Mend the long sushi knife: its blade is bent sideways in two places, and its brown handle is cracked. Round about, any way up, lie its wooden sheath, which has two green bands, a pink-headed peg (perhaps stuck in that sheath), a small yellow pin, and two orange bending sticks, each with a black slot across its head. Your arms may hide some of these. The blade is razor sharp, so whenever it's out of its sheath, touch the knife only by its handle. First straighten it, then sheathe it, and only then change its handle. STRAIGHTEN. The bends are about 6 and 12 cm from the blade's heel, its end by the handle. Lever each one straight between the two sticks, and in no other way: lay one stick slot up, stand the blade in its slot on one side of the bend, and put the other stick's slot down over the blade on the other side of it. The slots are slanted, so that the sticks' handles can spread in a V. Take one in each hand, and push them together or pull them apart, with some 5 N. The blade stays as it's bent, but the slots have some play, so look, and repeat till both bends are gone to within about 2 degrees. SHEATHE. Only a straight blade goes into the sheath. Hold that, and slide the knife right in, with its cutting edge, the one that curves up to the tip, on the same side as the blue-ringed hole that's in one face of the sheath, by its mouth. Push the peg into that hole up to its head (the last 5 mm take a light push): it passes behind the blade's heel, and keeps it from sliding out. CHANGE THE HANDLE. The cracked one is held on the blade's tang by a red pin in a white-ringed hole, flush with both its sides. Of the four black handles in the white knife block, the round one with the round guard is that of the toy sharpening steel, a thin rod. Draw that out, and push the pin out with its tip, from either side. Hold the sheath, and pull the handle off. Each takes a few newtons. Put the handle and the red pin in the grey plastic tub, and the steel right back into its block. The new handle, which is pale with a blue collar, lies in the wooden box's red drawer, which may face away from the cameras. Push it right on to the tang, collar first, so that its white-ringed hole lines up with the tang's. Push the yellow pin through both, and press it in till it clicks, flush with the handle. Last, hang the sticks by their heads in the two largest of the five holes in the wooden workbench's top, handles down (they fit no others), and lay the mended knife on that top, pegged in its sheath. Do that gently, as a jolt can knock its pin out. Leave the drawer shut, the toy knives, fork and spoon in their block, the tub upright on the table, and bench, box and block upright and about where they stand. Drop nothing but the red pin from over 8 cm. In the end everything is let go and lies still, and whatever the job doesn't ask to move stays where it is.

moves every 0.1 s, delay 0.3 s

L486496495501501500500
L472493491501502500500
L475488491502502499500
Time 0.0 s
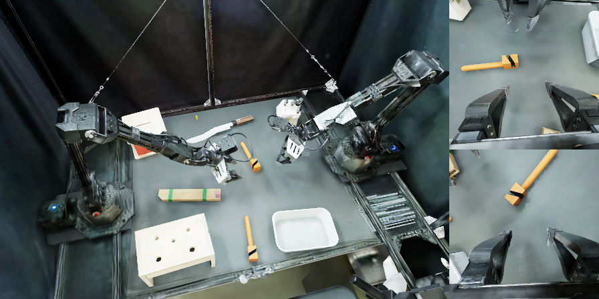C552 R550714402455589503538516591060 L514708386575564520530493405061

R489497491503501499500 L477487492502502498500
R477493482506501497500 L475488490502502498500
R467488474509499497500 L473487489502503498500
R474489481506498499500 L482490492
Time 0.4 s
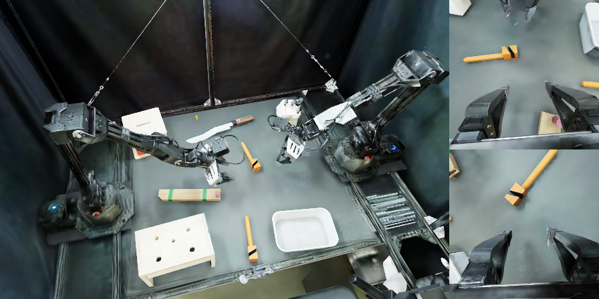C552 R550714402455589504540516590060 L506707384574565519529495404061

R473490482507500501500 L482492491501503499500
R468490480508502502500 L478493489501503499500
R463489472510500502500 L473493487502504499500
R474491479507499502500 L482495491501503499500
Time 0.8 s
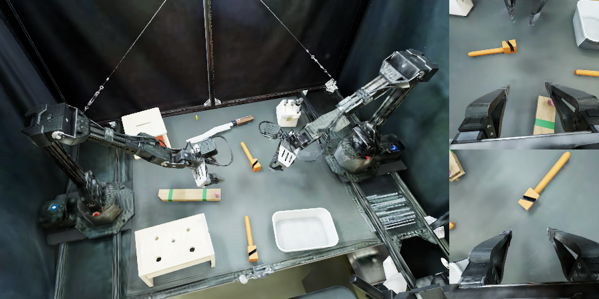C552 R543713396460591511541507591060 L498704381575564518527497404061

R473492481508500504480 L482497489501503499500
R468493479509502506480 L478498488501505500500
R463492473510502508488 L473498485502506500500
R473492479507500506500 L482499490502505500500
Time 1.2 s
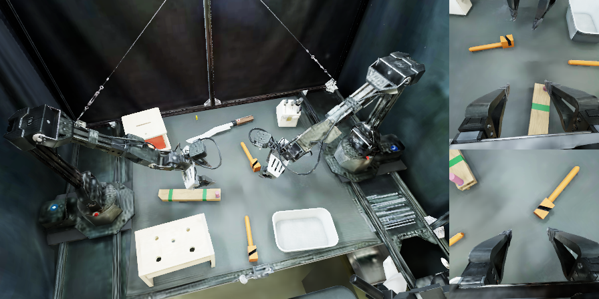C552 R534712389460589521543498590056 L490702378576563517524498403061

R473493480507500508488 L487508489502506500500
R468494479507501511488 L489515486501508499500
R464495474509501513493 L488520483501509499500
R462495470508500516500 L498526487500509499500
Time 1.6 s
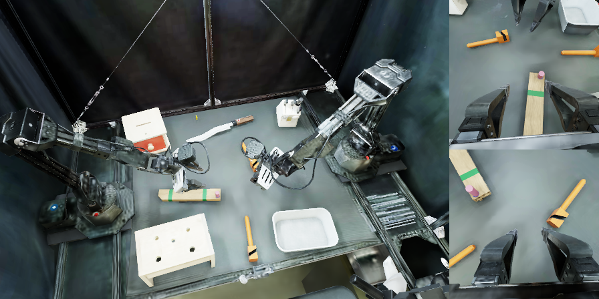C552 R525712382457585531546491588038 L483702374577562514518499402061

R464496472507500516500 L508528490499508500500
R468496476506499515500 L511527494498506500500
R477493483504499511500 L508519499
R481492485502499510500 L506508502
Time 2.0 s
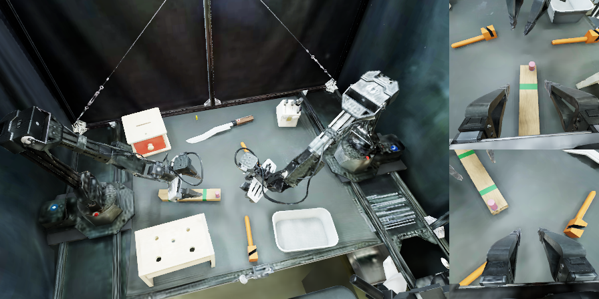C552 R514714375447575540550489586029 L481709368579561506506501400061

R482492487501499510500 L505501503
R483493487501498510500 L504499504
R485492487501498508500 L504498503
R487491489501499507500 L504499503
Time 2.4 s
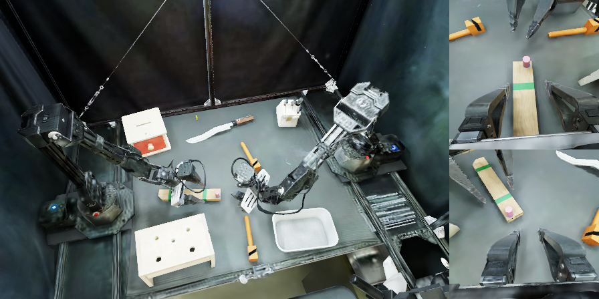C552 R507716370439566544551490586029 L482715366579562501502499400061

R488490490500499507500 L504499503
R489490491500499507500 L503499503
R489490490500499507500 L501499502
R490490490500499506500
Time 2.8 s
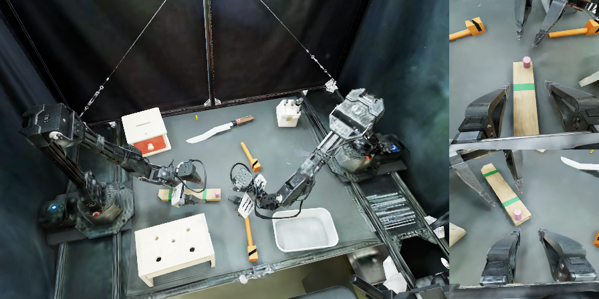C552 R503717368435561544551492586029 L483715366579562501502499400061

R491489491500499506500
R493488493499499505500
R495487495499500504500
R495487495499500503500
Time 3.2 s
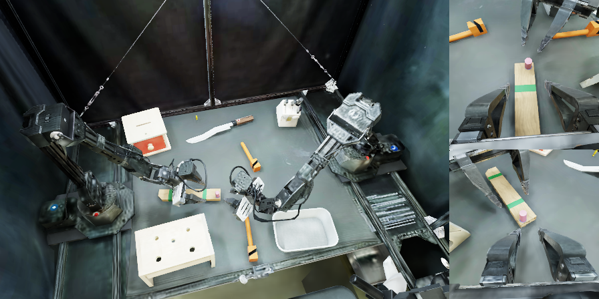C552 R501718366432558545550493586029 L483715367579561502502499400061

R496488495499500503500
R496488495499499503500
R497490496
R498492497
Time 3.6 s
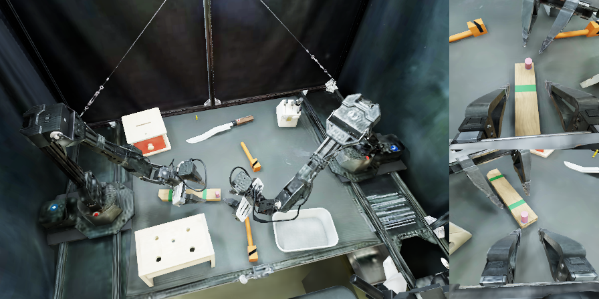C552 R500717366431557545551494586029 L483715367579561502503499400061

R498493498
R498494499
R499495499
hold
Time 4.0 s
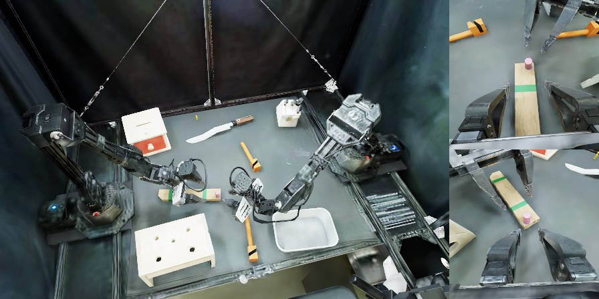C552 R499716365430556544550494586029 L483715367579561502503499400061

hold
hold
hold
hold
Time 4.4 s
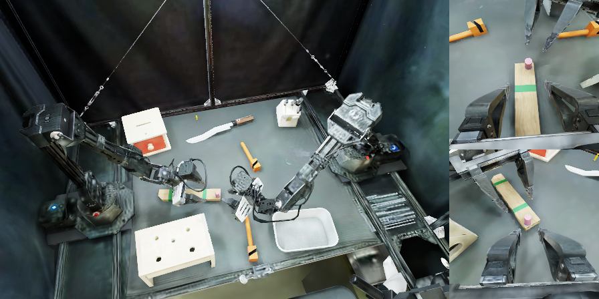C552 R499715365430556544550495586029 L483715367579561502503499400061

R497501501500508499500 L504507500
R493501502500517499500 L508514500
R490508504501518498500 L511518500
R489516507502516498500 L512518499
R488518511502510498500 L509511499
R487518515502505498500 L504504498
